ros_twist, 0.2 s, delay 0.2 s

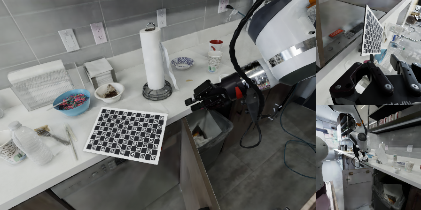R 467 240 165, 49 71 -50, 2 57 82, 44. Camera 157 520 514, 69 -35 -64, -51 -86 -8

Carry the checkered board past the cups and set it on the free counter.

twist: {linear: {x: 0.000, y: 0.006, z: -0.017}, angular: {x: 0.00, y: 0.00, z: 0.00}}
gripper: {position: 0.044}
